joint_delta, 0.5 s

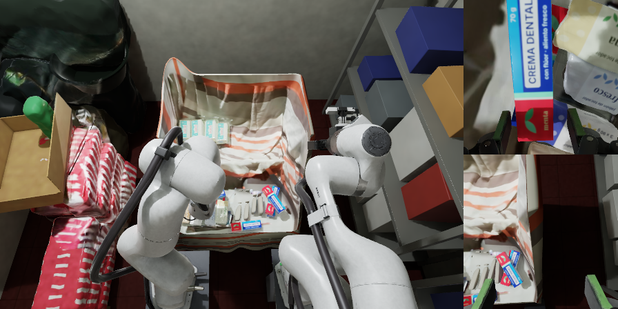R joints -4 -63 -6 -160 -3 126 -6, 349 -313 407, 48 -2 -87, -1 -100 2, 91. L joints -36 23 8 -152 -105 171 149, 318 155 -43, 7 -14 -99, -95 -32 -2, 62. Camera -135 39 1240, 48 -3 -88, -3 -100 1

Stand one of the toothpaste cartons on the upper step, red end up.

L493524518518479477526496
